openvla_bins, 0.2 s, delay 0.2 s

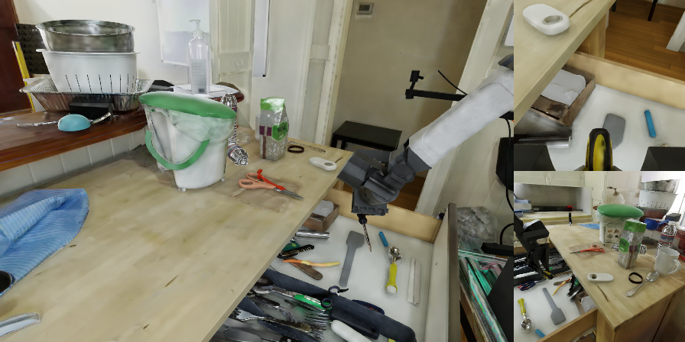R 278 110 784, 11 16 98, 99 9 -12, 25. Camera 412, 4 -90 -44

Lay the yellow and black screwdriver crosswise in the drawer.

138 154 138 127 136 132 0
